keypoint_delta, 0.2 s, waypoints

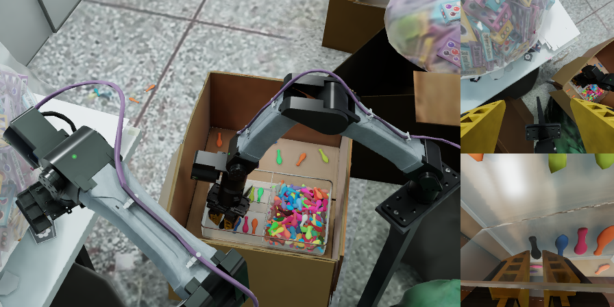R -18 1245 719, -17 97 -19, 91 8 -42, 13. L -261 792 504, -28 89 37, 78 -2 63, 93. Camera 1094, 0 80 60, 100 0 0

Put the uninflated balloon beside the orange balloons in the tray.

R513459507513502497489500509 L500500500
